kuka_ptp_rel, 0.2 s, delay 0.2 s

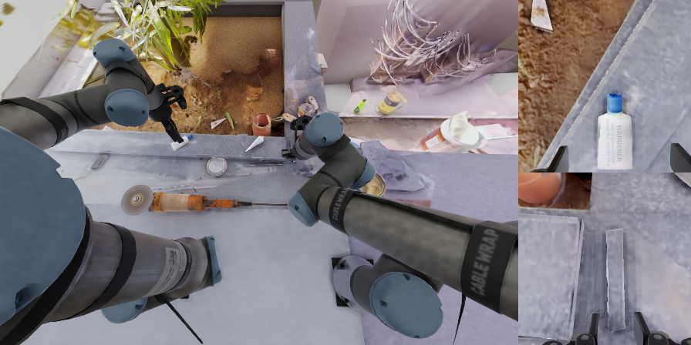R joints -45 -96 -136 -26 80 39, 435 -124 36, 26 2 -96, 7 -100 0, 34. L joints -69 -98 -116 -56 90 78, 496 352 97, 0 0 -100, -84 -54 0, 87. Camera 116 4 648, 37 3 -93, 3 -100 -2

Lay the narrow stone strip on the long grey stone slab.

R: PTP_REL {A1 -0.21, A2 -0.16, A3 0.12, A4 -0.14, A5 0.28, A6 -0.18}
R: GRIP(0.0)
L: GRIP(87.3)
